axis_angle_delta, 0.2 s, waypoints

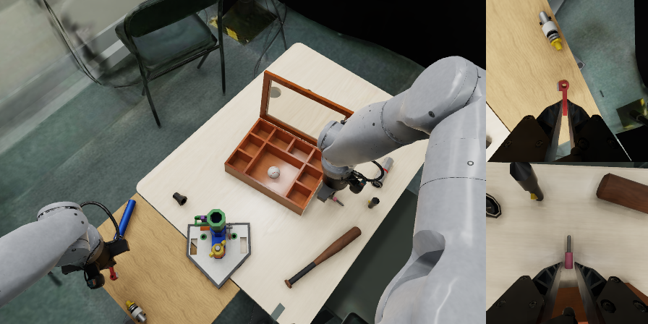R 294 -418 17, -13 -4 -99, -38 93 1, 18. L 398 185 62, -1 1 -100, 12 99 1, 6. Camera 91 -19 902, 41 -23 -88, -48 -88 0

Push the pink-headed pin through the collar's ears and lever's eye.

right position: 0.0 0.0 0.0; gripper: 0.0
left position: 0.0 0.0 0.0; rotation: 0.08 -0.99 -0.12 0.1; gripper: 0.0
